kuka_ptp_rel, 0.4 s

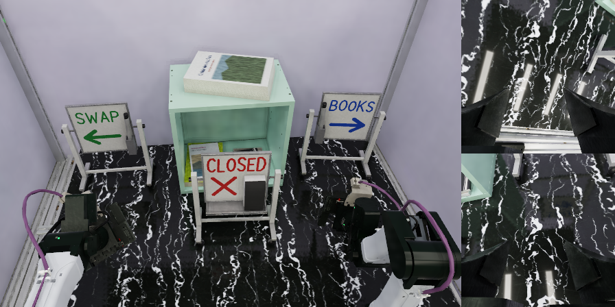R joints -7 91 20 51 -5 7, 379 -330 55, 94 -2 -34, -8 -98 -16, 87. L joints 0 55 45 -40 2 -26, 253 285 144, 65 -3 -76, 31 -90 31, 87. Camera -261 44 926, 73 -6 -68, -9 -100 0

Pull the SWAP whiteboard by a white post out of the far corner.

L: PTP_REL {A1 -1.92, A2 5.06, A3 -0.45, A4 9.03, A5 -2.31, A6 1.27}
L: GRIP(75.5)
